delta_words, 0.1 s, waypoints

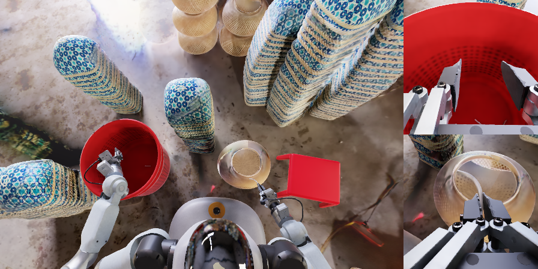R 234 1148 66, -31 64 71, 92 1 39, 5. L -553 1043 240, -44 61 66, 83 0 55, 44. Camera 1507, -6 95 30, 100 6 0

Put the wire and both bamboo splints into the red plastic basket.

R left 3 up 2 away 2 cw 1 close 5 L up 1 tipaway 0 open 1
